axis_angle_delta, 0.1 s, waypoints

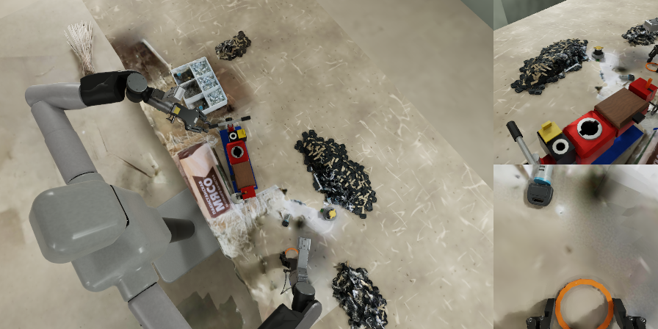R 428 -412 11, 24 24 -94, 69 -72 -1, 61. L 419 173 207, 50 -68 -53, -81 -59 0, 25. Camera 336 -203 1046, 15 20 -97, 83 -56 1

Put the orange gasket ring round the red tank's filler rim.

right position: -0.1 0.0 2.3; rotation: -0.71 0.55 0.45 0.4; gripper: 5.5
left position: 0.0 0.0 0.0; rotation: 0.24 0.10 -0.97 0.1; gripper: 2.6
